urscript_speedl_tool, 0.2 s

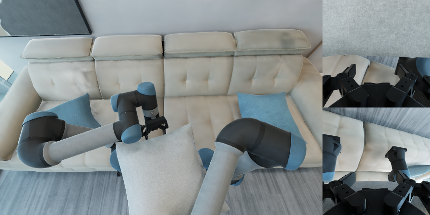R 66 789 -100, -34 66 67, -93 -12 -36, 85. L -48 736 272, 10 89 -43, -94 -6 -35, 85. Camera 1516, -2 85 53, 100 3 0

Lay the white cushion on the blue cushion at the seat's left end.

speedl(in_tool([-0.190, 0.011, 0.109, 0.08, 0.23, 0.01]), a=5) # right
rq_move(1) # right
speedl(in_tool([-0.201, -0.007, -0.079, 0.02, 0.23, 0.07]), a=5) # left
rq_move(0) # left
